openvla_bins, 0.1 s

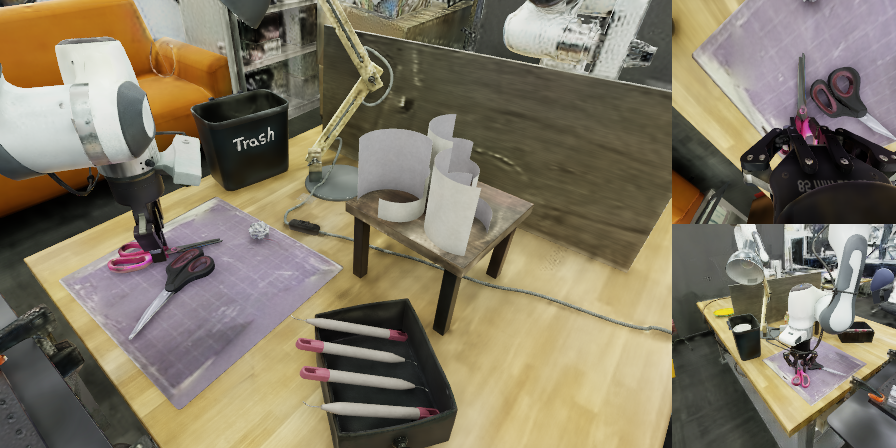R -311 44 717, 0 80 60, 27 58 -77, 30. Camera 486, -1 -79 -61

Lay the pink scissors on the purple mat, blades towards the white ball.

128 128 129 128 128 128 13
